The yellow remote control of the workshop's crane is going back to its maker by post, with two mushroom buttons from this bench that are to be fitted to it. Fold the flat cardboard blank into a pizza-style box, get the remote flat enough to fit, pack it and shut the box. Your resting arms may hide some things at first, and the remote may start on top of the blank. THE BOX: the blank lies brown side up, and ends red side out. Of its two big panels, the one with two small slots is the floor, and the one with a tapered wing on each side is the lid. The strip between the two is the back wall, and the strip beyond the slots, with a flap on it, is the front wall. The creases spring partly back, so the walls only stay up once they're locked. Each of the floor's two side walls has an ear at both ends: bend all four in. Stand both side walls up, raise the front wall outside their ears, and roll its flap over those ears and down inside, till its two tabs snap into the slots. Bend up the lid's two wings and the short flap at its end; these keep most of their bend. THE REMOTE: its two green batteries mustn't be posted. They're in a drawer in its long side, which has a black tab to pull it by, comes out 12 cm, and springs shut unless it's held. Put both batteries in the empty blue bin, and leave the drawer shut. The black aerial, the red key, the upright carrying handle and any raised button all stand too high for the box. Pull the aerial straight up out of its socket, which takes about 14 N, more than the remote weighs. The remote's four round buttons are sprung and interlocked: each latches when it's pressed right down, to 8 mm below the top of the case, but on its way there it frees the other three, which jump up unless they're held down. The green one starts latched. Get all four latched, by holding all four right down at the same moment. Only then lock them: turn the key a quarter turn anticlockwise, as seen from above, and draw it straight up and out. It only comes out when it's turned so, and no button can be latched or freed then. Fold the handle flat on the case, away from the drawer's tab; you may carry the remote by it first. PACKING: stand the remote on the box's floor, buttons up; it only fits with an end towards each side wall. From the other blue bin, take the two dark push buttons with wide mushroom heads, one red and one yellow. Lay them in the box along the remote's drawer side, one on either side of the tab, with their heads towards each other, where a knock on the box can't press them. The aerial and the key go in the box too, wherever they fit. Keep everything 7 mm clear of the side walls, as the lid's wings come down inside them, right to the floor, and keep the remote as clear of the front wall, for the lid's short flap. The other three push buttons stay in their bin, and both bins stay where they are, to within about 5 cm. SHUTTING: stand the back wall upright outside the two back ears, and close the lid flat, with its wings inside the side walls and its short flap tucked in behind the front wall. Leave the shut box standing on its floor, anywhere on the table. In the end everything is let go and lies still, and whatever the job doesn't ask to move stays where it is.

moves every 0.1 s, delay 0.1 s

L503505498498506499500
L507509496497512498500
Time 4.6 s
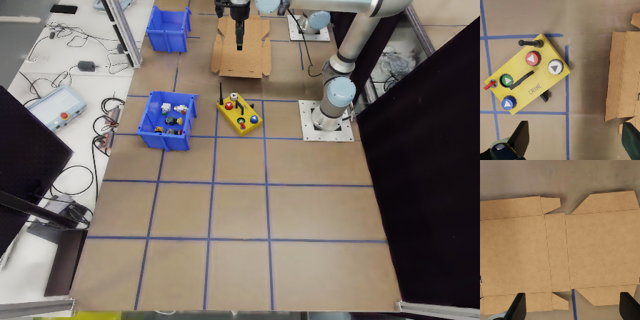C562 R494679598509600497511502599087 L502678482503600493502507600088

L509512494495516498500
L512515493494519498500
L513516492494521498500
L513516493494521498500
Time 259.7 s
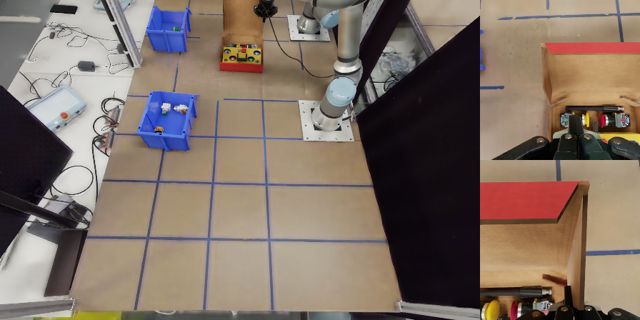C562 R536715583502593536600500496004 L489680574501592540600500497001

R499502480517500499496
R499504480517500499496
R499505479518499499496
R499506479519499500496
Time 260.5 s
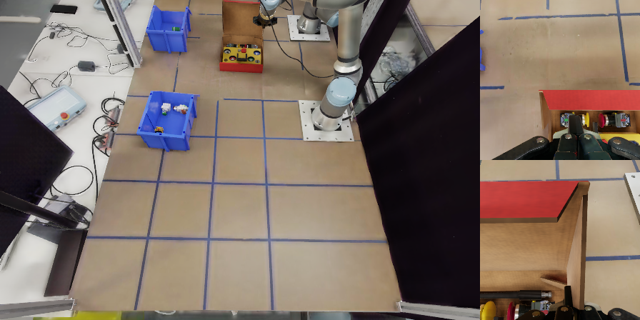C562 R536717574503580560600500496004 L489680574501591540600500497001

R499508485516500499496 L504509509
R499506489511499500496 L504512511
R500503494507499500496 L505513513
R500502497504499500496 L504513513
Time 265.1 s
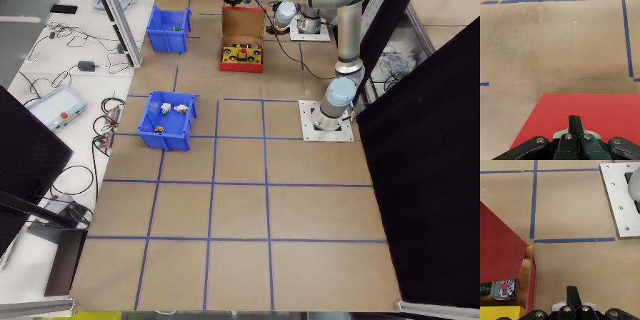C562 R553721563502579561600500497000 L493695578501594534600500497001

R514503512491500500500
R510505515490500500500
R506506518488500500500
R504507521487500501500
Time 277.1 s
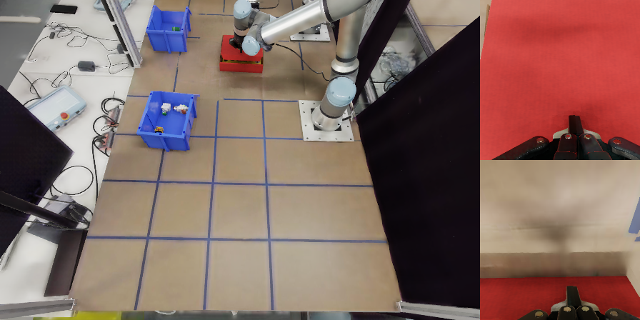C562 R521746589498582443600500497000 L505733543501594534600500497001

L501508499
L501508499
L500508499
L500507499
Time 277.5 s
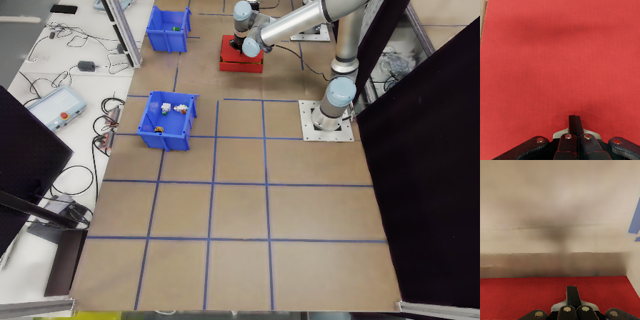C562 R521746589498582443600500497000 L505735543501594534600500497001

L500507499
L500506499
L500506499
L500506499
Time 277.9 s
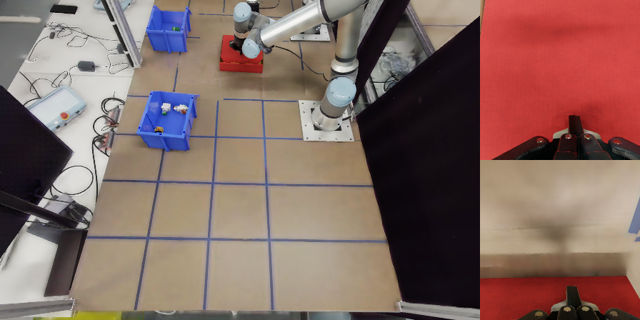C562 R521746589498582443600500497000 L505736542501594534600500497001

L500505499
L500505499
L501505499
L501505499
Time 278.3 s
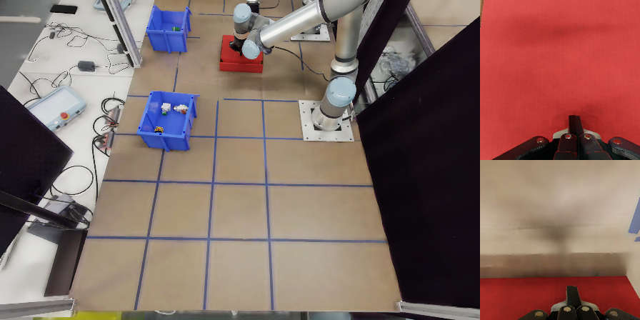C562 R521746589498582443600500497000 L505737542501594534600500497001

L501506499
L500506499
L500505499
L500504499
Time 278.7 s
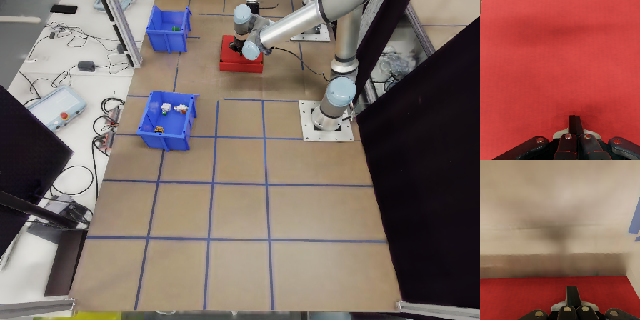C562 R521746589498582443600500497000 L505738542501594534600500497001

L500503500
L500502500
hold
hold
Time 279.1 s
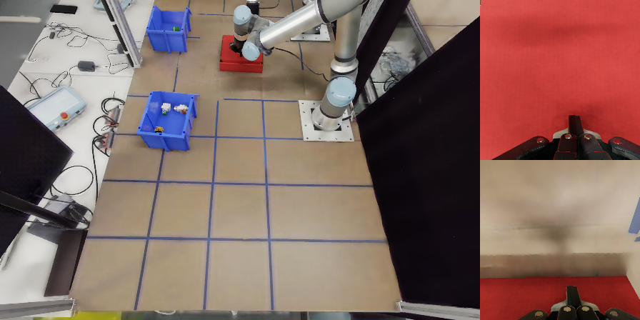C562 R521746589498582443600500497000 L505738542501594534600500497001

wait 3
L504499495
L507498490
L510496485
L512495482
L512495480
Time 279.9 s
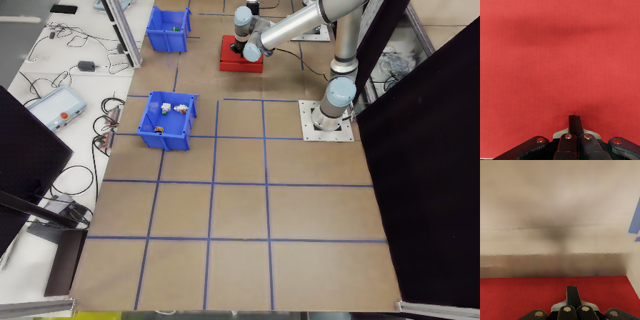C562 R521746589498582443600500497000 L506739540501594534600500497001

L513495480
L513495479
L511496482
L511497482
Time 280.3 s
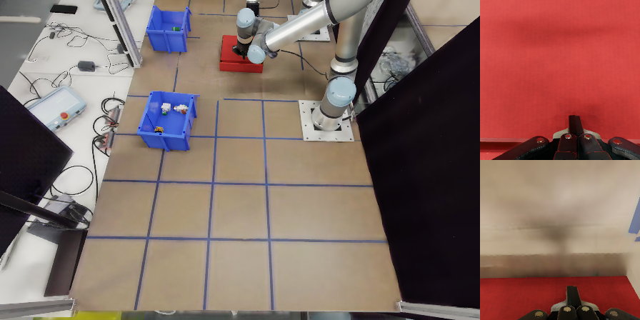C562 R521746589498582443600500497000 L509738536501594534600500497001

L512499482
L512500481
L513501481
L511501483
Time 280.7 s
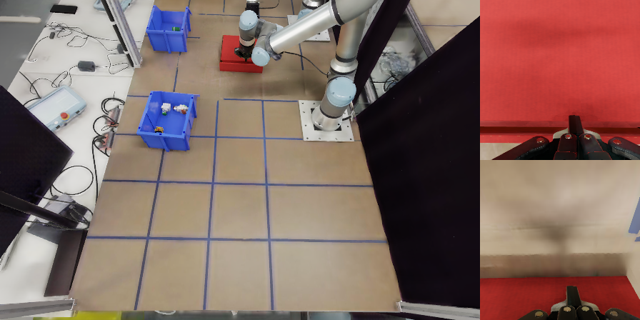C562 R521746589498582443600500497000 L512737531501594534600500497001

L511501483
L511501482
L512501481
L513501480
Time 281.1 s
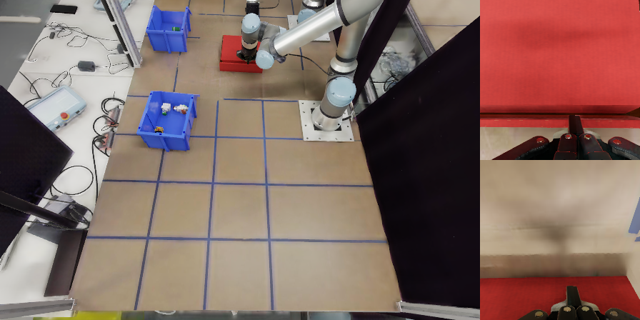C562 R521746589498582443600500497000 L515738527502594534600500497001

L511501483
L508506488
L505512493
L503517497
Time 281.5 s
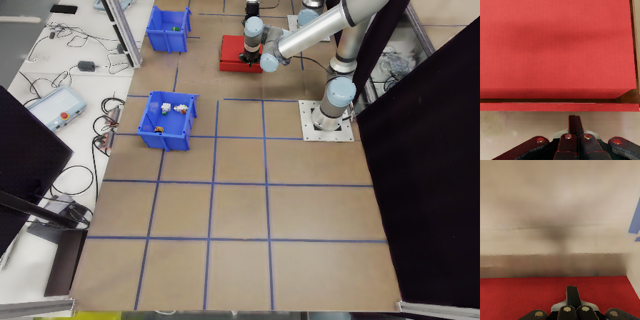C562 R521746589498582443600500497000 L518739523501594534600500497001

L501519499
L501517503
L500514507
L500509507
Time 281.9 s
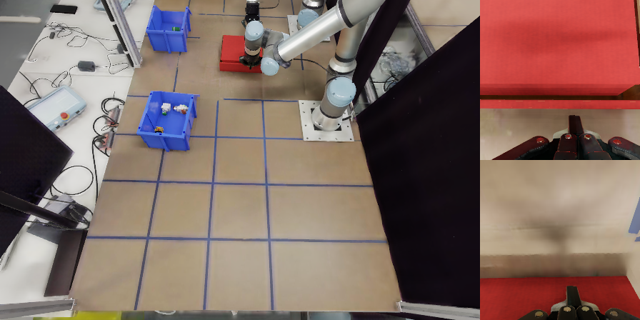C562 R521746589498582443600500497000 L518743522501594534600500497001

L501506506
R500499496 L500503504
R500498492 L500501502
R500498489
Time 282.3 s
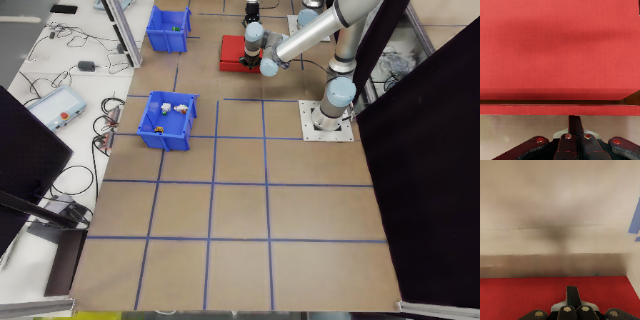C562 R521746589498582443600500497000 L518745524501594534600500497001

R499498487
R499499490
R500500492
R500500495
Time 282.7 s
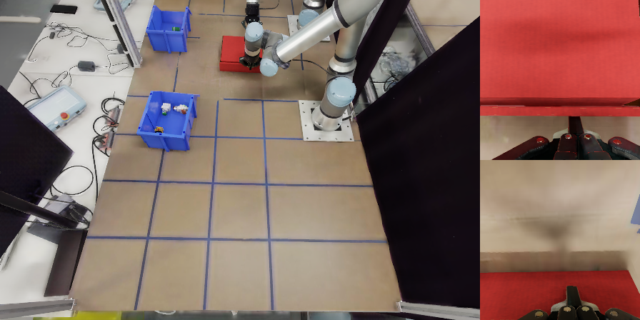C562 R521746586498582443600500497000 L518745524501594534600500497001

R500500497
R500500499 L500495497
R500500501 L500490495
L500484495
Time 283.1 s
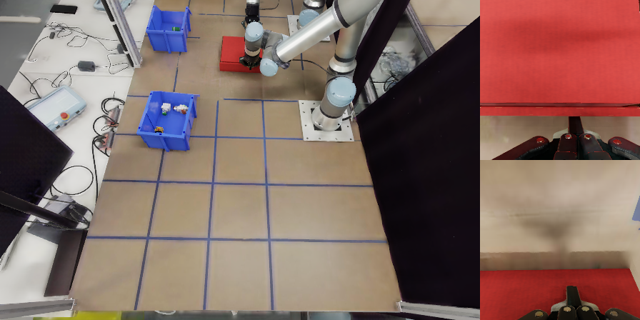C562 R520745585498582443600500497000 L518745524501594534600500497001

L499480496
L499477498
L499479499
L499483506
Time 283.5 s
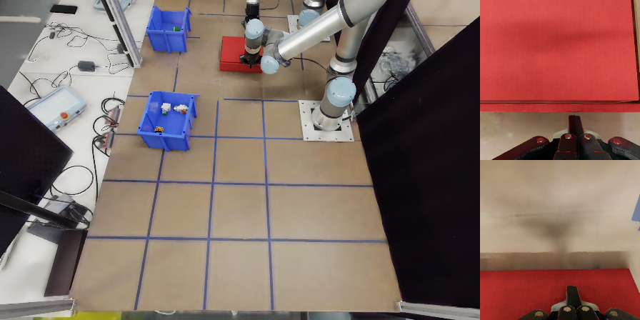C562 R520745586498582443600500497000 L518740523501594534600500497001

L498488511
L497492517
L496495521
L496498522
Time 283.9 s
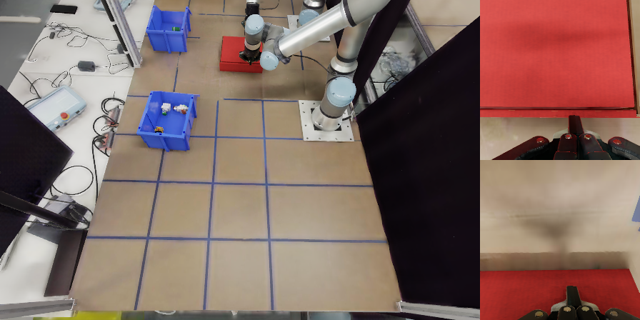C562 R520745586498582443600500497000 L518737526501594534600500497001

L496499523
L495499524
L496499521
L497503517
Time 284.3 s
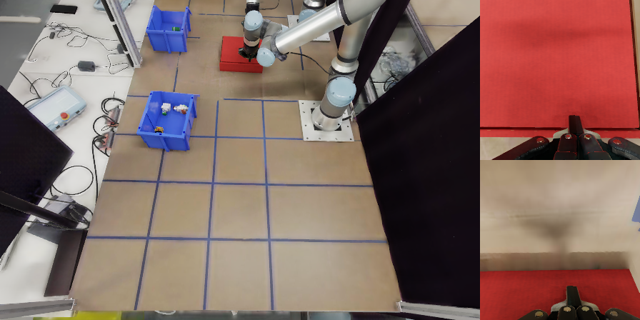C562 R520746586498582443600500497000 L517736532501594534600500497001

L498507513
L499509508
L499509505
L500507502
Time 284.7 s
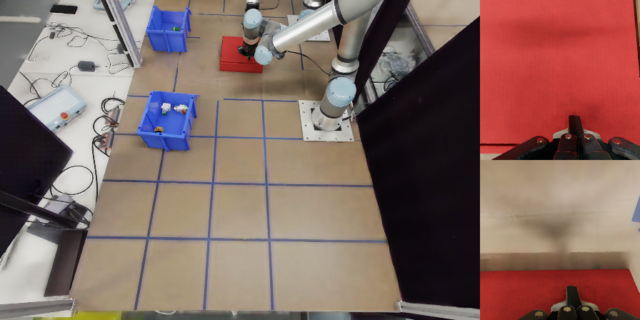C562 R520746586498582443600500497000 L516738535501594534600500497001

L500504501
L500503500
L500502500
hold
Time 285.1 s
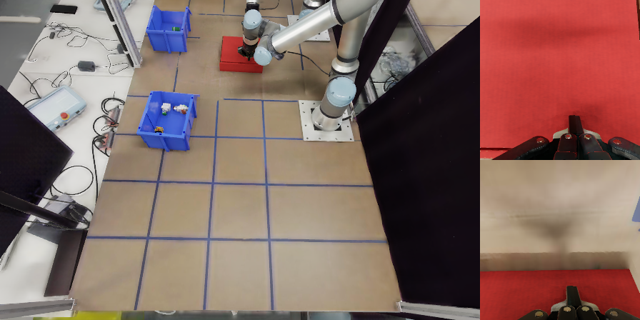C562 R520745586498582443600500497000 L516739535501594534600500497001

hold
R501494505 L501494497
R501488510 L501486495
R501467521 L498465485
R500448531 L495446476
R501431533500500500540 L488430468500500500540
R501419532500500500540 L483420462500500500540
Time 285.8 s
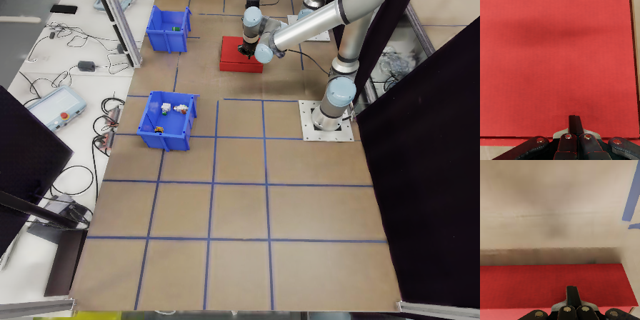C562 R520737591498582443600500497000 L516730531502594534600500497001

R502434523500500500540 L485436469500500500540
R502430515500500500540 L483432471500500500540
R501425508500500500540 L481428474500500500540
R501440505500500500540 L485442480500500500540
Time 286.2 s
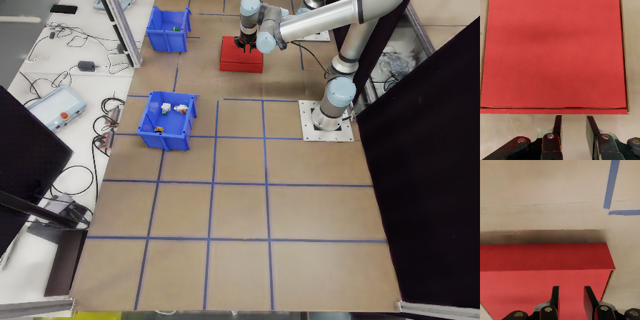C562 R521722596499582443600499497033 L512716524502594534600499497033

R501456502500500501540 L489457486500500500540
R501474501500500501540 L494473492500500501540
R500487501500501501540 L497485496501500501539
R500494501500501500527 L498492498501500501527
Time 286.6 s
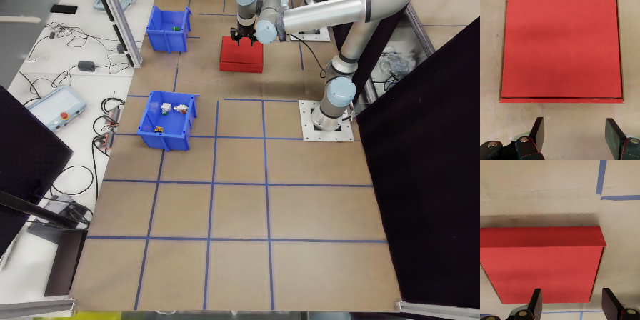C562 R521710597498582443600500497067 L509705521502594534600499497068

R500497501500501500512 L499495499501500500513
R500498501500500500507 L499497499500500500507
hold
hold
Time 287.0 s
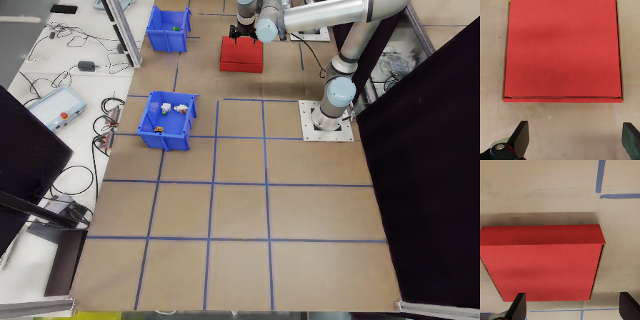C562 R521709597498582443600500496087 L509703520501594534600500497088

hold
hold
hold
hold
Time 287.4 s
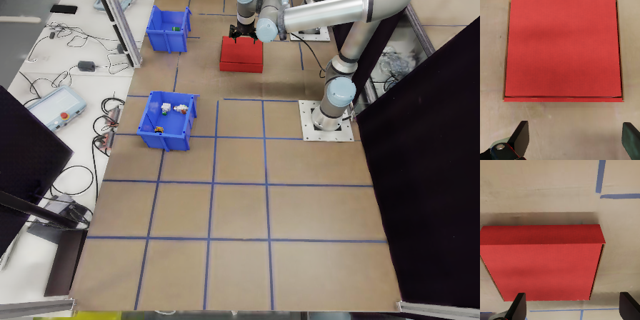C562 R521709597498582443600500497087 L509703520501594534600500497088

hold
hold
hold
hold
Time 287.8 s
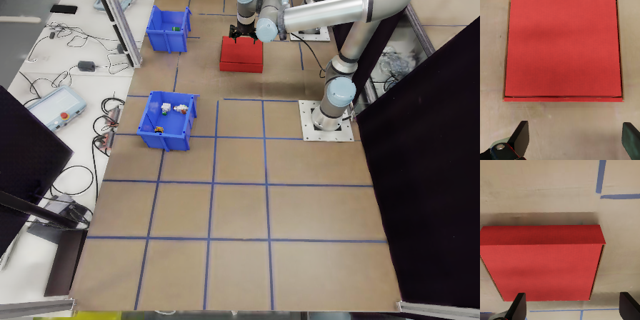C562 R521709597498582443600500497087 L509703520501594534600500497088

hold
hold
hold
hold
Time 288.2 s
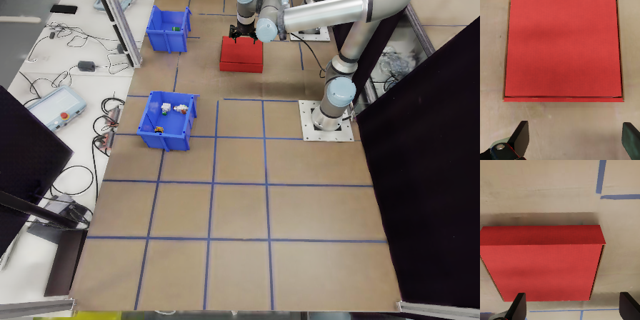C562 R521709597498582443600500497087 L509703520501594534600500497088

hold
hold
hold
hold
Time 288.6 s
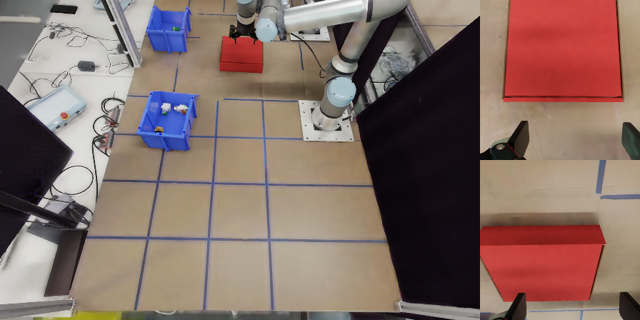C562 R521709597498582443600500497087 L509703520501594534600500497088

done
